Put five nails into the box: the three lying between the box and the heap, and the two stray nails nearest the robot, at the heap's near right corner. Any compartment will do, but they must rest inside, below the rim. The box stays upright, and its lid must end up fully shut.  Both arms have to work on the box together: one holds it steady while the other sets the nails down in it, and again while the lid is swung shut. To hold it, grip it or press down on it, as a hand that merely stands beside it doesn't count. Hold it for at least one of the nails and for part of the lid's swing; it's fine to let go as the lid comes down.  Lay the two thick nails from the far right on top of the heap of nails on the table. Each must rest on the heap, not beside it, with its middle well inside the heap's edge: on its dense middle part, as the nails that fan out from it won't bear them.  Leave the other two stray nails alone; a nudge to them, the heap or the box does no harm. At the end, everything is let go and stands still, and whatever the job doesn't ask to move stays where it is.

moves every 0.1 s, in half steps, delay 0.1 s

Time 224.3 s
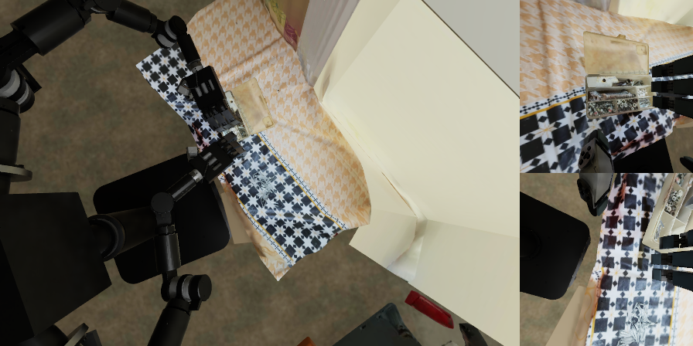C587 R450783278474595485404473494114e434719169 L452775328508597522587504452114e385683376

L500506497
L500504497500500503500
L497504497
L500504497500500503500
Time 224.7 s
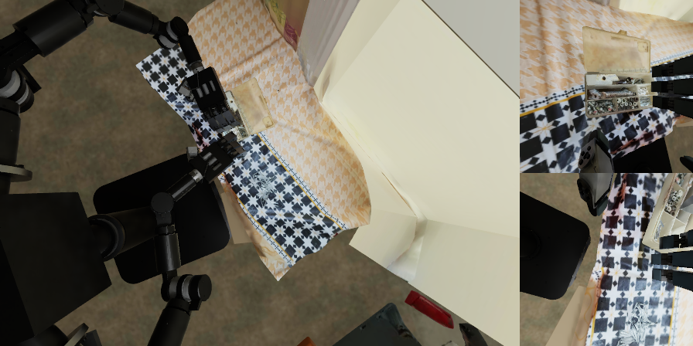C587 R450783278474595485404473494114e434719169 L451776328505598521587506452114e386684375

L500504497498500504500
L500504497
L499504498500500503500
L499504498500500506500
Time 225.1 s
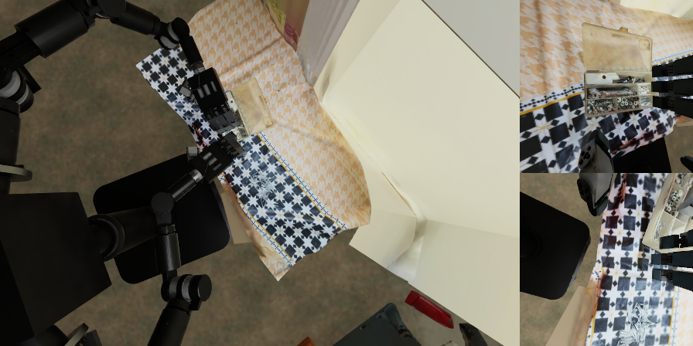C587 R450783278474595485404473494114e434719169 L451777327503598521587507452114e387684374

L500504497
L500504497
L500504497500500503500
hold
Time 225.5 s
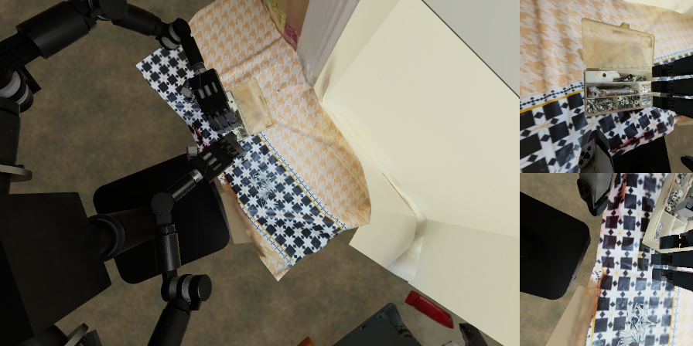C587 R450783278474595485404473494114e434719169 L451778327501598520587510452114e388685373

hold
hold
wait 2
R504468499500498503500
R510436496500498506500
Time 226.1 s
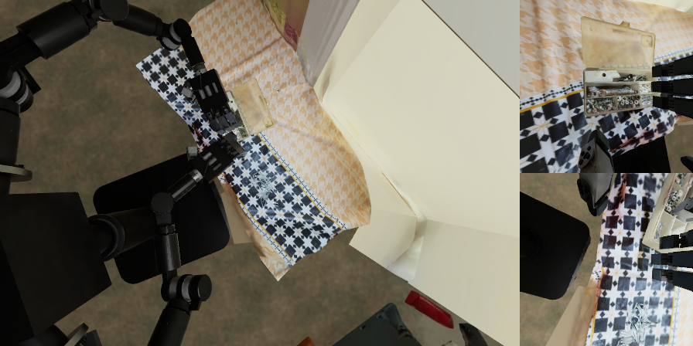C587 R448781278473595484404472493114e436719169 L451778327500598520587510452114e388685373

R520456498501498513500
R523484501502496517500
R524492500500496516500
R520494501499496514500
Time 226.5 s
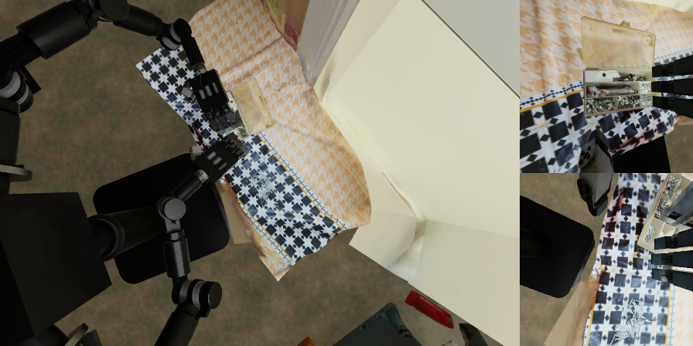C587 R452775278465592484407463491114e443720166 L451778327500598520587510452114e388685373

R517492504501496513500
R515492502502498511500
R514494501501498510500
R514494501499496508500
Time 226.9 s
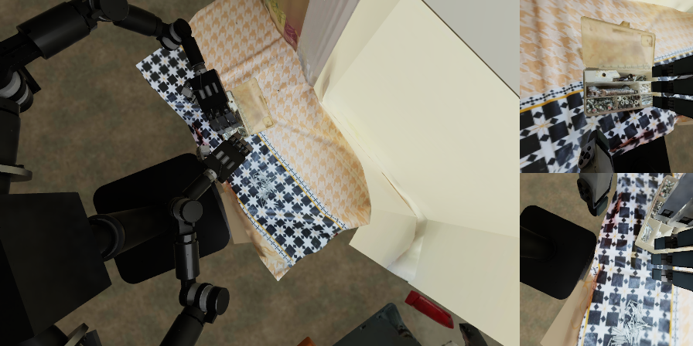C587 R456773278457589483411455489114e449718165 L451778327500598520587510452114e388685373

R513494502499498508500
R511494501501498507500
R508496501501498507500
R508500501500500506500
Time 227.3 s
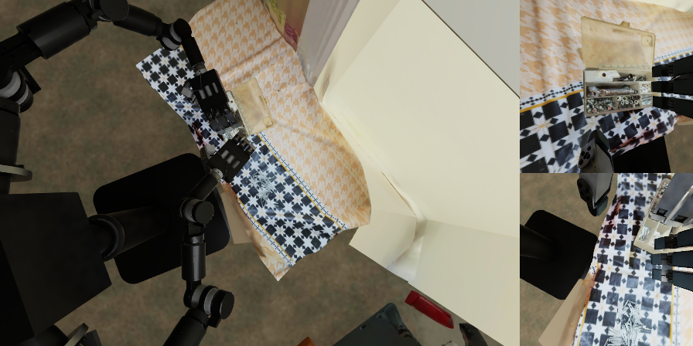C587 R458772279453586482414450487114e453717164 L451778327500598520587510452114e388685373

R507498502500498506500
R508496501
R508496501501500504500
R506498500501500504500
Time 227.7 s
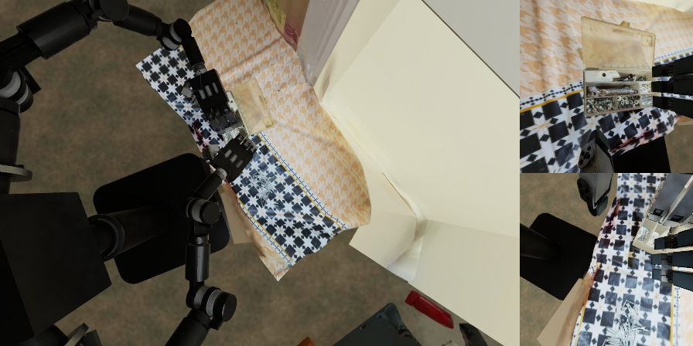C587 R460771279450584482416447486114e455716164 L451778327500598520587510452114e388685373

R506498500501498504500
R506498500
R506498500500500503500
R503498500498500504500
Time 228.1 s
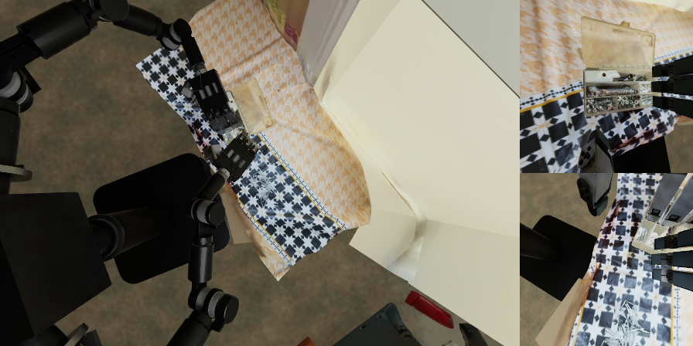C587 R461771279448583482418445485114e456715164 L451778327500598520587510452114e388685373

R503498500
R504498502501498504500
R506498500
R506498500
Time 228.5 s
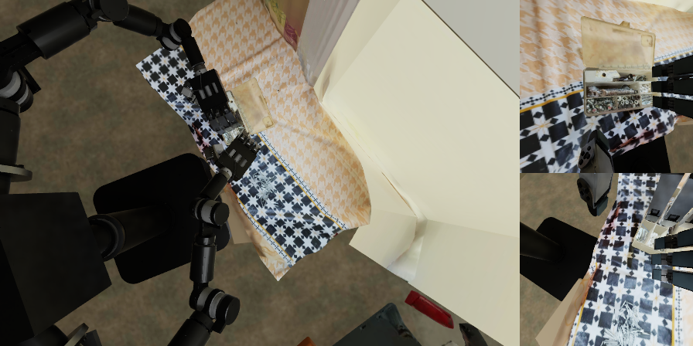C587 R462771279446582481420443484114e457714164 L451778327500598520587510452114e388685373

R504498502500500503500
R504498502
R504496502501498504500
hold
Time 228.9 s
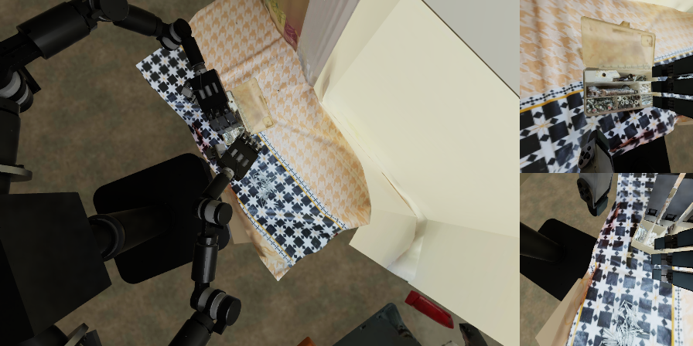C587 R463770279444581481421441484114e458713164 L451778327500598520587510452114e388685373

hold
hold
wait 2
L490500498500502506500
L482498495501506510500
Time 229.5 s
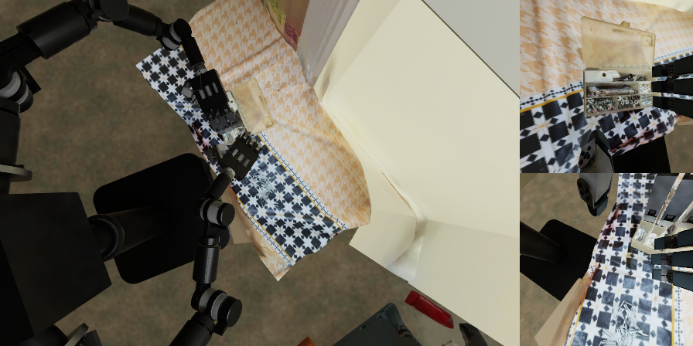C587 R463770279443580481422440483114e459713164 L451778326499598520587511451114e388685373

L481500493502506509500
L485498495501504507500
L485498495501504507500
L488498495501506507500
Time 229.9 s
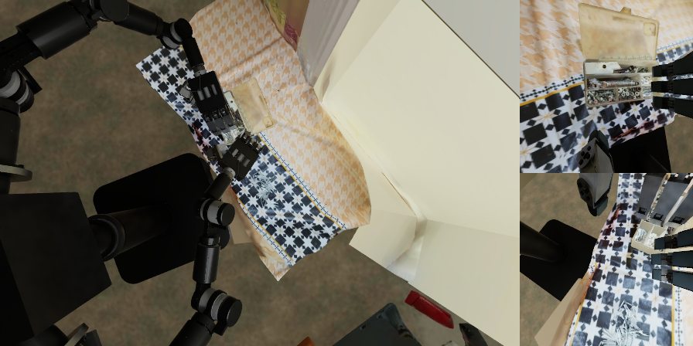C587 R463770279443580481422440483114e459713164 L447778325493598521584517449114e389684373

L488500495500504506500
L492500497500502503500
L493500498501502504500e513492494
L492502497501504504500e515492492
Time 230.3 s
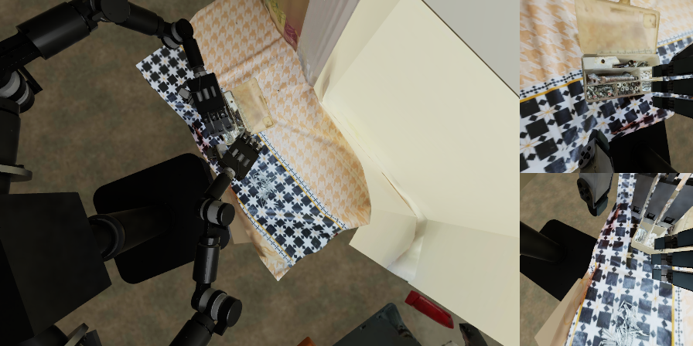C587 R463770279443580481422440483114e459713164 L444778325489597522582522446114e391683372

L493502495500504503500
L492502497500502503500
L493502498501502504500
L496502498
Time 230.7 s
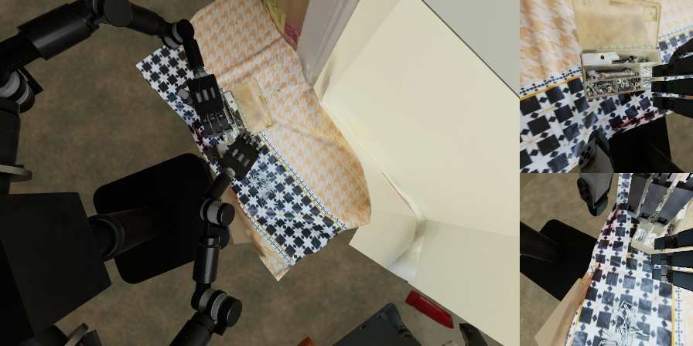C587 R463770279443580481422440483114e459713164 L443778324487597522580524445114e392682371

L495502497500502503500
L493502498
L496502498
L496502498500502503500
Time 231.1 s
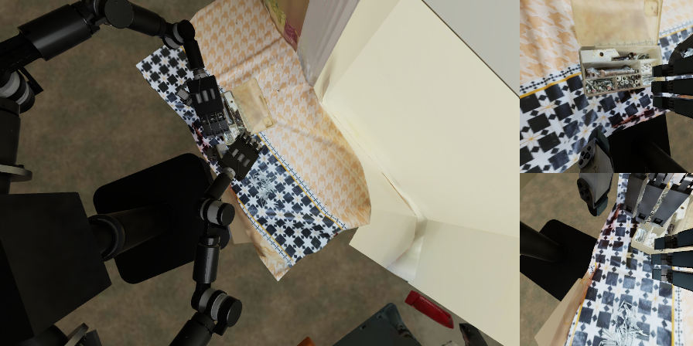C587 R463770279443580481422440483114e459713164 L442778323486597522579524444114e393682370

L496502498
L496502498501502502500
L494502500
L496502498500500503500
